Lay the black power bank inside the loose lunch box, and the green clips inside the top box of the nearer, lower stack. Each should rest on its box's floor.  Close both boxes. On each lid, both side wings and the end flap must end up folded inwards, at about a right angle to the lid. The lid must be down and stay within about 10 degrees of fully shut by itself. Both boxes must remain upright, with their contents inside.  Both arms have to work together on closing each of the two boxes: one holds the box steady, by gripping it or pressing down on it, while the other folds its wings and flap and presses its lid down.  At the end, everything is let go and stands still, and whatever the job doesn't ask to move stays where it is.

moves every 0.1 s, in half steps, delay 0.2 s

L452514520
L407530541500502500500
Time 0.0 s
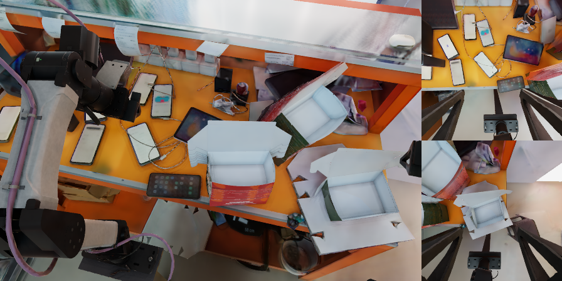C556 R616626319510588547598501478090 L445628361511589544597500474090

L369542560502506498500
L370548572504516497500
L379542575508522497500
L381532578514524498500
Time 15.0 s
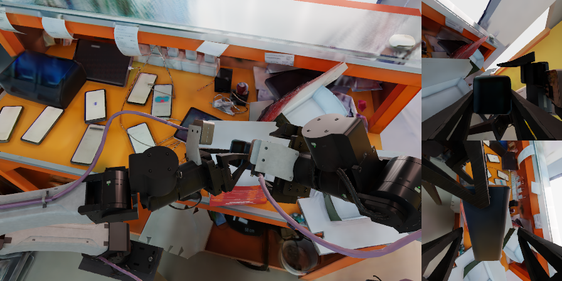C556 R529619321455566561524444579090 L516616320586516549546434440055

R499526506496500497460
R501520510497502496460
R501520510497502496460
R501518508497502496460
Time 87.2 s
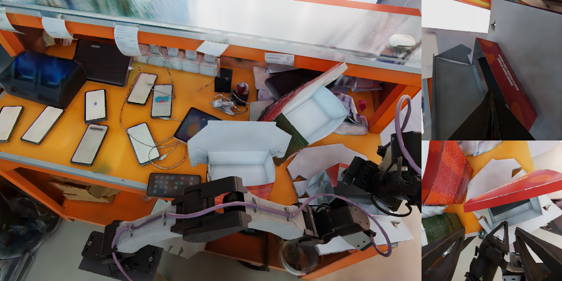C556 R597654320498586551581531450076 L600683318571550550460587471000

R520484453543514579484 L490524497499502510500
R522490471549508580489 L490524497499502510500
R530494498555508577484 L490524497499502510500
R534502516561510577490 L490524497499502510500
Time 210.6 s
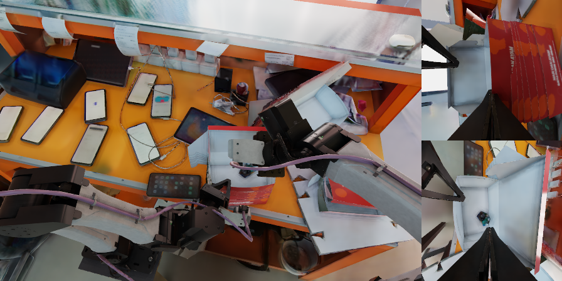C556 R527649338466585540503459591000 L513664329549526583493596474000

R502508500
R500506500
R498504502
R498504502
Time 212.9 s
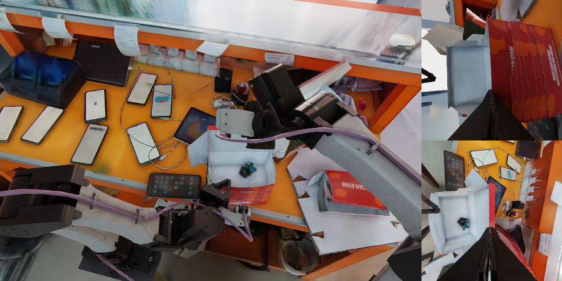C556 R519633351467580551504447585000 L513664329549526583493596474000

R497500551509500495500
R500504544509500495500
R496500547510500497500
R495496537510500497500
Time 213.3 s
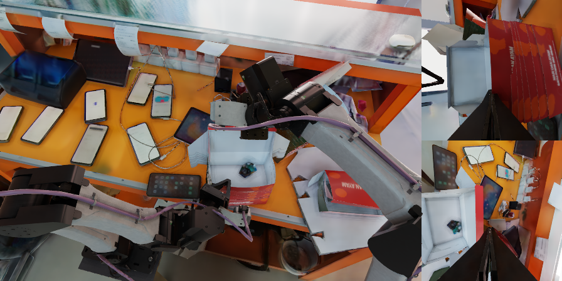C556 R517635358469579552503446584000 L513664329549526583493596474000

R498498529510500499500
R499498520510500499500
R500502518510500501500
R502510516508502499500
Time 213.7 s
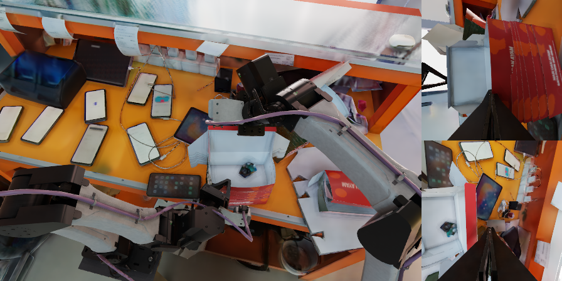C556 R517636362469579553502445584000 L513664329549526583493596474000

R502512514508502499500
R502504514510500499500
R502500514510500499500
R504494512510500499500
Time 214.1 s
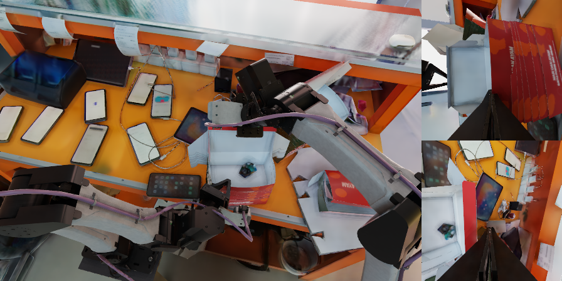C556 R516641363470580552502446584000 L513664329549526583493596474000

R504486512510502501500
R503486510510502501500
R505486507508502499500
R505484507508502499500
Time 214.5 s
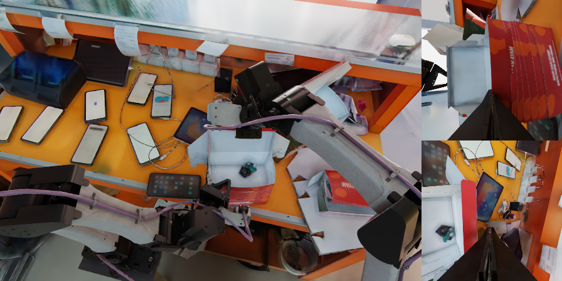C556 R516642363469579553502445584000 L513664329549526583493596474000

R507482507508502499500
R505482505508500499500
R504484503506500499500
R502486502
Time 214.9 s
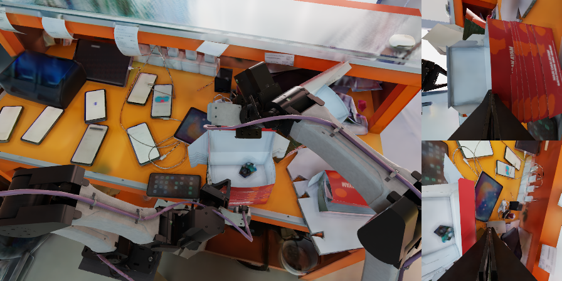C556 R516642364470579554502444583000 L513664329549526583493596474000

R502486500
R502488500
R500488498
R500488498
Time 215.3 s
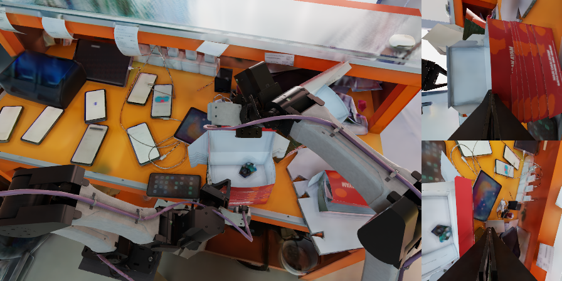C556 R517641364471578555502443582000 L513664329549526583493596474000

R500492500
hold
hold
hold
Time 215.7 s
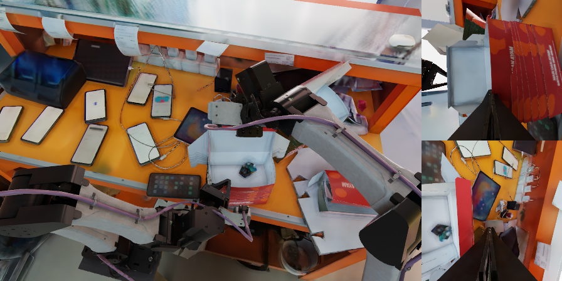C556 R517640364470578556502442582000 L513664329549526583493596474000

R499500480
R501502460
R504508441496500501500
R505510433492500503500
R502520427489500506500
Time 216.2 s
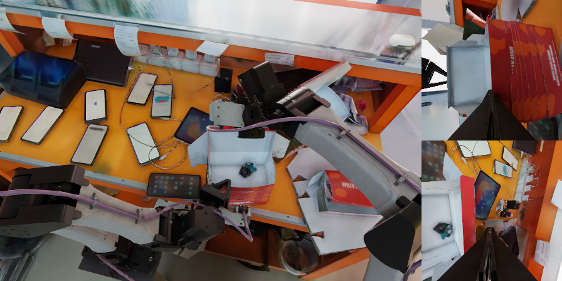C556 R519639360471578556502442582000 L513664329549526583493596474000

R506532423485500506500
R512544424480500505500
R515548431480500505500
R512546440483500506500
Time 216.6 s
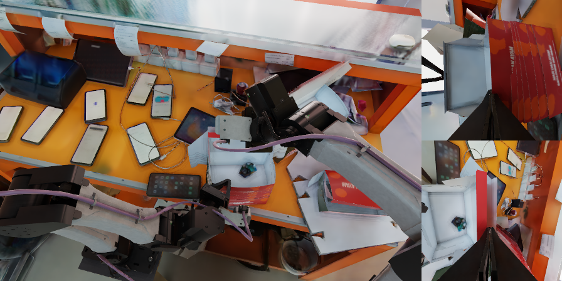C556 R522640349470579553503445584000 L513664329549526583493596474000

R502538457485498506500
R499534466485498506500
R498532472485498506500
R504538469482498504500
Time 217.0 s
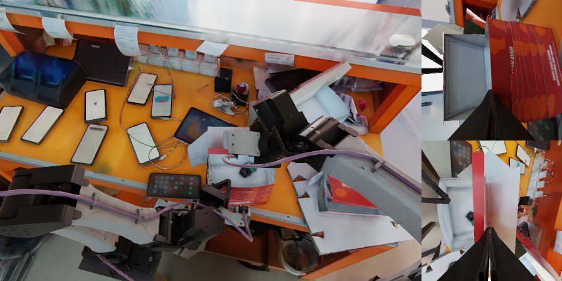C556 R525643343469581549503449586000 L513664329549526583493596474000

R504536469484498502500
R504534471484498502500
R505532477486500502500
R507532477484500502500
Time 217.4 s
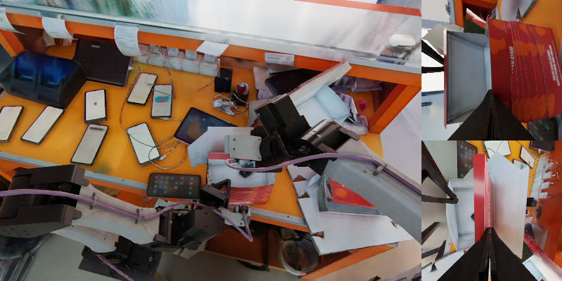C556 R525646340468583546502453588000 L513664329549526583493596474000

R509532475484500502500
R509534475484500502500
R507532475486500500500
R503528479486500500500
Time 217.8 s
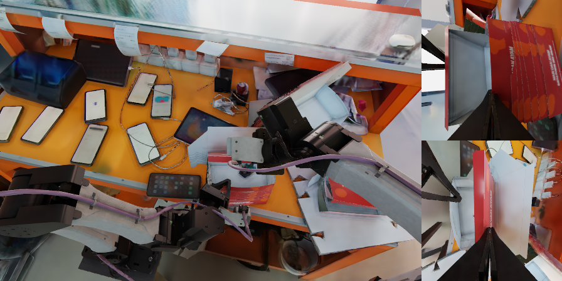C556 R526647339467584544503455589000 L513664329549526583493596474000

R500526482488500500500
R500524482488500500500
R500524484488500500500
R502524484488500500500
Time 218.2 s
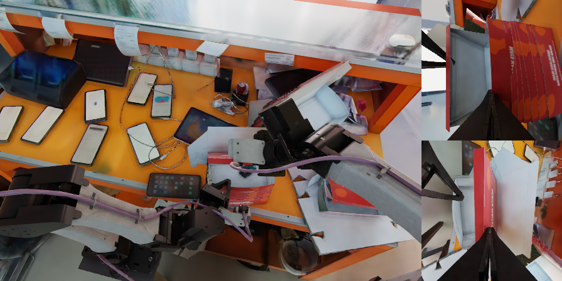C556 R527647338467584543503455589000 L513664329549526583493596474000

R500524486490500499500
R500520488492500499500
R501512494
R499508496
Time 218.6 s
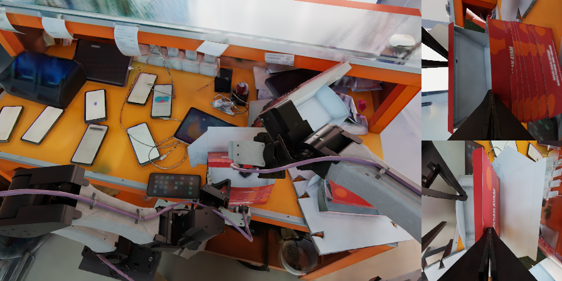C556 R527649337467585540503459591000 L513664329549526583493596474000

R500508498
R500508498
R500508498
R500506498
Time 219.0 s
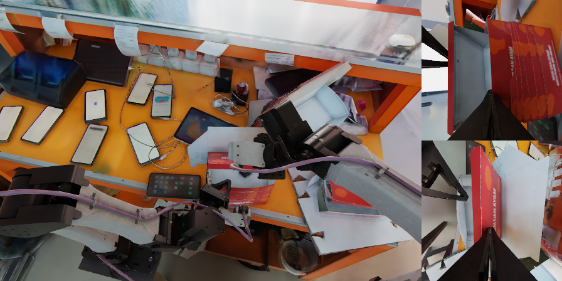C556 R527649337466585540503459591000 L513664329550526583492596474000

R502506500
R502504500
R500504500
R500504500
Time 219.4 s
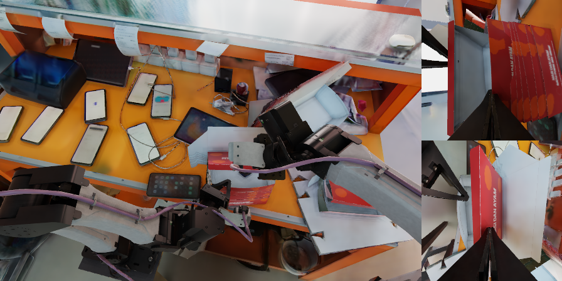C556 R527650336466586539503460591000 L513664329550526583492596474000

R502504500
R502504500
R500504500
R500504500
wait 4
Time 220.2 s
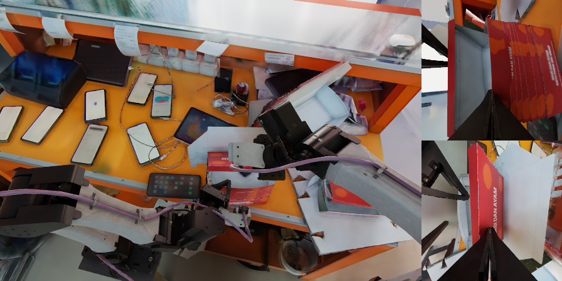C556 R527650336467586538503460592000 L513664329550526583492596474000

hold
R507516489496498501500
R513530480490498501500
R513528480490498501500
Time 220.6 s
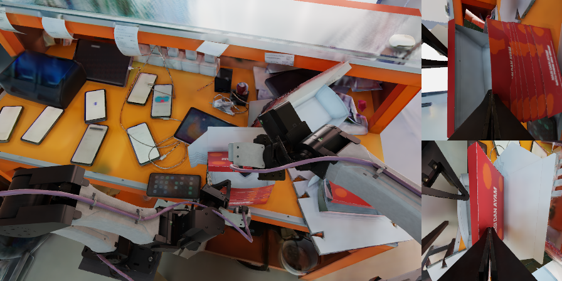C556 R527651336467586538503461592000 L513664328550526583492596474000

R510512485494498503500 L500490502
R510510483494498501500 L500484502
R510508483494498499500 L507484493512492496500
R510508483494498497500 L517484488519488493500
